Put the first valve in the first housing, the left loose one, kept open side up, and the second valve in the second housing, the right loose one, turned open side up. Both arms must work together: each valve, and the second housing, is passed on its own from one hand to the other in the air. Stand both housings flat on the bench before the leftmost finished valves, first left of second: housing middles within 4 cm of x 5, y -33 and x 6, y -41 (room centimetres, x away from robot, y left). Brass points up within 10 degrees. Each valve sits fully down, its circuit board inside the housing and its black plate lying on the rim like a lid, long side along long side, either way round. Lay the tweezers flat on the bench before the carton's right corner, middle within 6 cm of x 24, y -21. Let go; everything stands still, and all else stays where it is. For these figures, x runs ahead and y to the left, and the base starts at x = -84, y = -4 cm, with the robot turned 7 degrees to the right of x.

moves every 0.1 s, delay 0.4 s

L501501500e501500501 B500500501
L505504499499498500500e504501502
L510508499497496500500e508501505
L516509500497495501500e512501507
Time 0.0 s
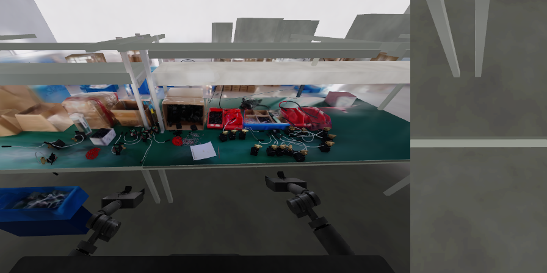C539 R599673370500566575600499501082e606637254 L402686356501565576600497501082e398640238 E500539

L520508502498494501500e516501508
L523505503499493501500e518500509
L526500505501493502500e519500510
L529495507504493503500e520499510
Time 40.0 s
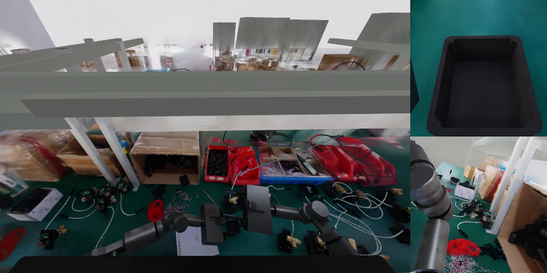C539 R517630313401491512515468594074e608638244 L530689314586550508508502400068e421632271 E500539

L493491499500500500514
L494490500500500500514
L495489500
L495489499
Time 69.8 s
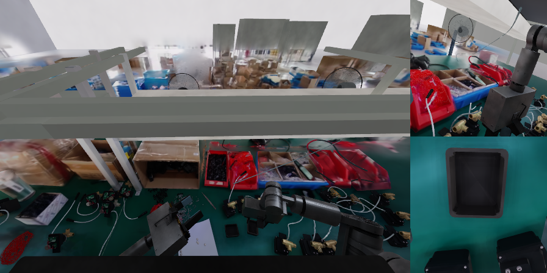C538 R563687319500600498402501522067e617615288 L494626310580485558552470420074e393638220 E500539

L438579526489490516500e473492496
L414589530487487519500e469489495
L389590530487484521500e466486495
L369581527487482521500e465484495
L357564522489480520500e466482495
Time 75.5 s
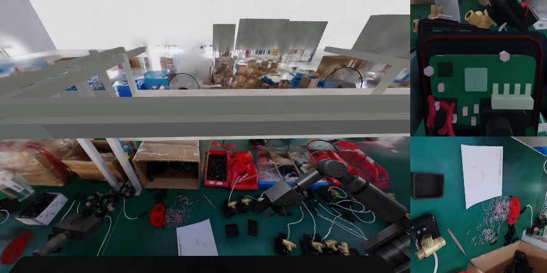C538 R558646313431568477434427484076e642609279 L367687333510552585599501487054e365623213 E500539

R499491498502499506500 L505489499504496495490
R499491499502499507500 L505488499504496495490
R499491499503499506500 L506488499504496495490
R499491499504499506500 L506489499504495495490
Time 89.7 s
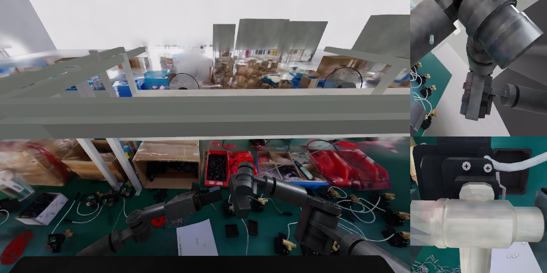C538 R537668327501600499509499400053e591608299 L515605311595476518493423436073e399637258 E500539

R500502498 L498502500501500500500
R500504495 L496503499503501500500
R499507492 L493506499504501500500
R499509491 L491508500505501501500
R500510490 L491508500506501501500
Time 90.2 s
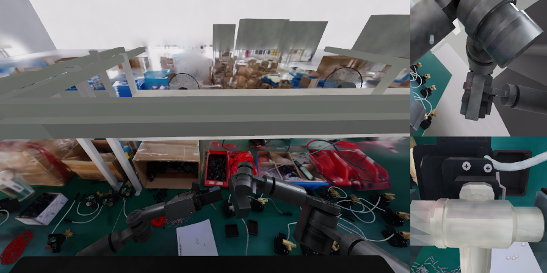C538 R537668327501600499509499400053e591608298 L515605311595475518492424436073e399637258 E500539

R500510490 L491508499506501500500
R500509490 L490508499505501500500
R500509490 L490508500505501501500
R500510490501500501490 L491508500506501501500
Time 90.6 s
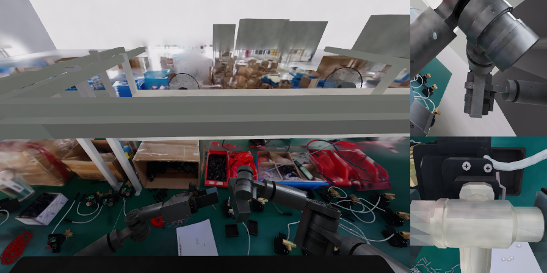C538 R536671323500600499509499400053e591611296 L511607311596475514491429430073e397637257 E500539

R500510490 L491508500506501500500
R501509490 L490509500505501500500
R500509490 L490509499505501501500
R500510490 L491508499506501501500
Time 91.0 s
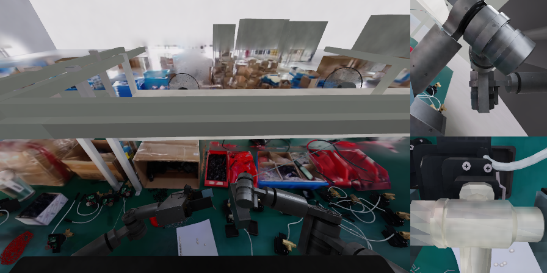C538 R536675319500600500509500400053e592614293 L507611310596474510490436424073e395637256 E500539

R500510490e504504497 L491508499506501501500
R500509491e504503497 L491508500506501500500
R501509493 L491508500506501500500
R500510496 L492507500504501501500
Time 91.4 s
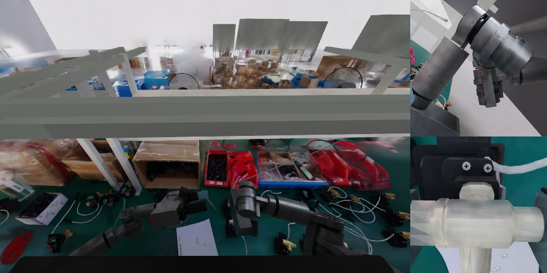C538 R536680314499600500509500400053e594617290 L502614309597474505489443418073e394637256 E500539

R500511499 L493506499504501501500
R501510500 L495504500508499500500
R501509500 L497503501511498500500
R500510500 L499502500519495500500
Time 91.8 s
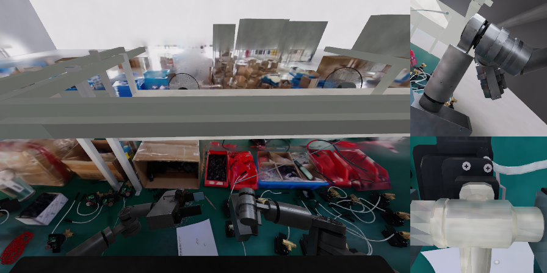C538 R536683312499600500509500400053e595618289 L499617309597475501488450414073e392636256 E500539

R500510500 L500501500526493500500
R500509500 L500500500532492500500
R500508500 L500500501537490500500
R500506500 L500500501537490499500
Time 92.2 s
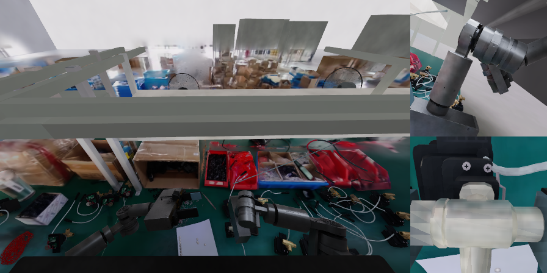C538 R536687312499600500509500400053e595619288 L497619309597475500492468406073e393636256 E500539

R501505499 L500500500537490499500
R501504500 L500500501537490500500
R500503500 L500500501537490500500
R500502500500500500520 L500500501537490499500
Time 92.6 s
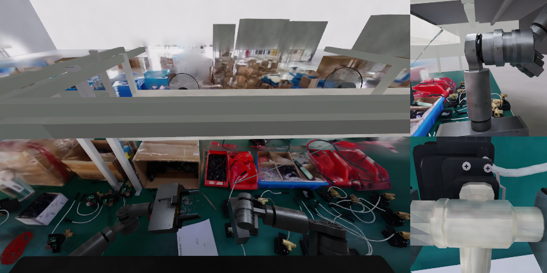C538 R536690312499600500509500400053e595620287 L497618309597475500508530405073e398637253 E500539

R500501500500500500520 L500500500537490499500
R500501500500500500510 L500501500537490500500
L500501501536490500500
L500500501536490500500
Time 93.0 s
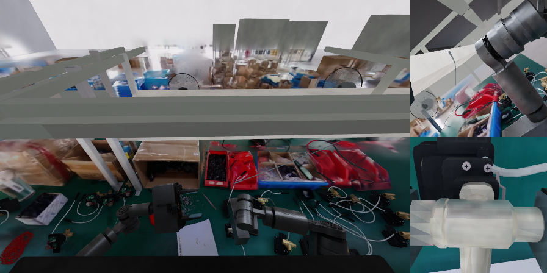C538 R536691312499600500509500400062e595620287 L497618309597475500519573435073e402638251 E500539

L500500500537490500500
R500498500 L500500500537491500500
R500495500 L500500501537491500500
R500491500 L500500501537490499500
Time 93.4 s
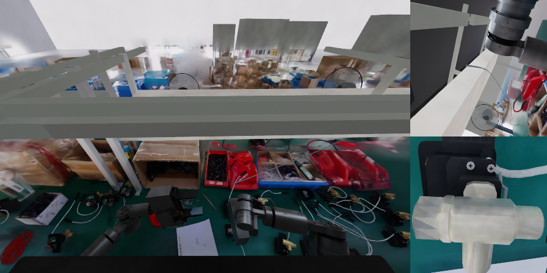C538 R536691312499600500509500400072e595620287 L498619309597475500525596490073e406639249 E500539

R500489500 L500500500537490499500e500501499
R500488500 L500500500537490500500e497501501
R500488501 L500501500536491500500
R501489501 L500501500527493500500
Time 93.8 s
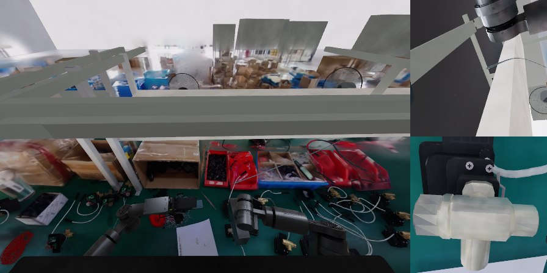C538 R536689311500600500509500400072e595620287 L497618309597475500522584550073e409639249 E500539

R502490501 L500500501517495500500
R501493500 L500500500510497500500
R501494500 L499499500504499500500e491501502
R501493500 L498498500e488500504
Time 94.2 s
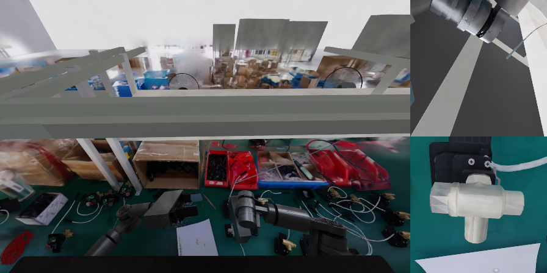C538 R536684311500600500510500400072e595619288 L498619309597475500512547588073e409639249 E500539

R501493501 L498498499
R501496501 L499498500
R501494500 L497496500
R502490500 L495492499
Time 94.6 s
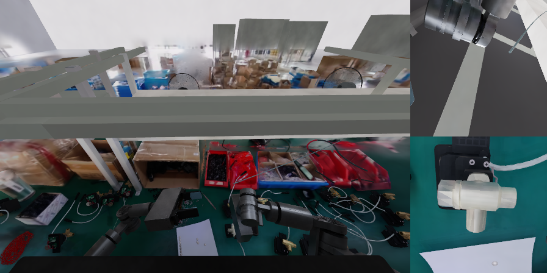C538 R537681311500600500509500400072e596618289 L497618309597475500509539592073e408639249 E500539

R502488501 L494491499
R502488501 L494491500
R502491501 L496493500e490500503
R501494500 L497495500e491500502
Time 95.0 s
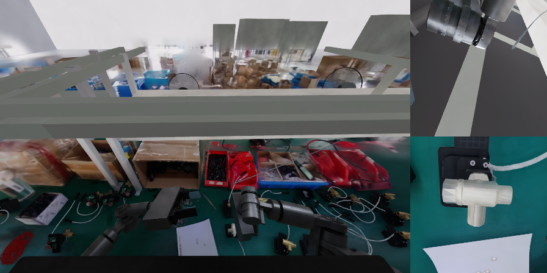C538 R538677311500600500510500400072e596617290 L496616309597475500510538592073e406639249 E500539

R501497500 L498498499
hold
hold
hold
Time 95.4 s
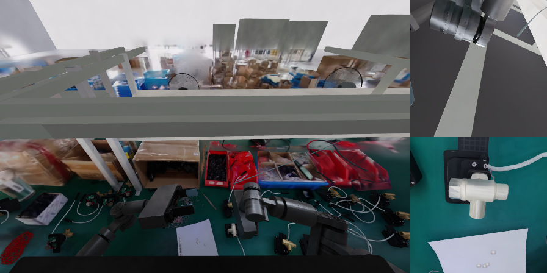C538 R539673312500600500509500400072e596616291 L494612309597475500509538592073e404638249 E500539

hold
L500505500500500502500e498500501
L500517500502500507500e493499504
L498533502505501514500e485498508
L492549504507501520500e478496513
L483562508509501526500e472493514
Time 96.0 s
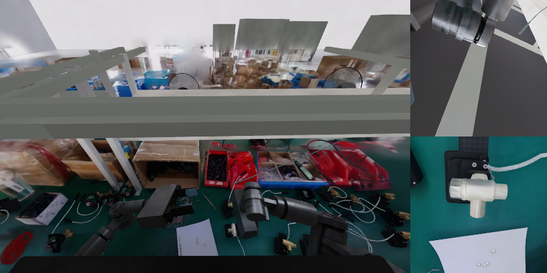C538 R539673312499600500509500400072e597616291 L494614309598478500508538592073e401638250 E500539

L472571513510501531500e467490518
L457577521512500534500e463487518
L440578528513499536500e461483518
L423573535514498537500e460480518
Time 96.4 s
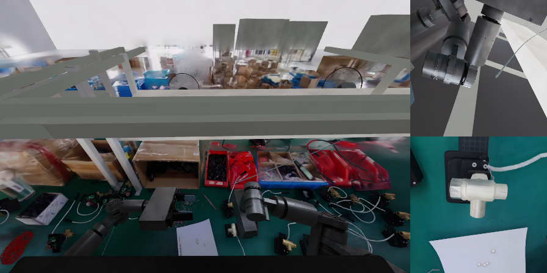C538 R539673312499600500509500400072e597616291 L490633310600507498500530595073e393636254 E500539

L407564540514498538500e460476517
L395552544514497538500e461473516
L390536546514497537500e464472514
L389520544513497534500e468472512
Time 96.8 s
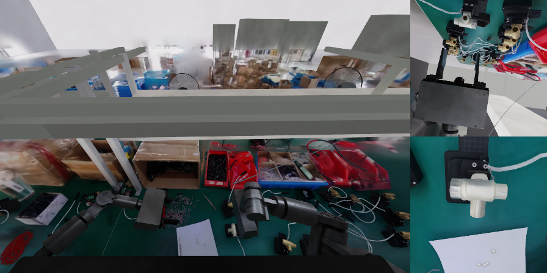C538 R539673312499600500509500400072e597616291 L464668322581558506488507599073e377629262 E500539

L394506541512497530500e472473509
L405496535510497527500e476475507
L422490527508498522500e482479505
L442489519506499516500e487485503
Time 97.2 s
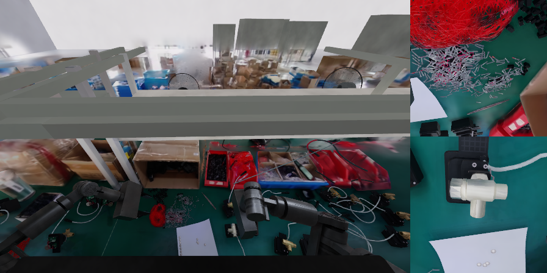C538 R539673312499600500509500400072e597616291 L417685341537590524487479597073e362617268 E500539

L467493511503499509500e492491501
L489498504501499503500e497497501
hold
hold
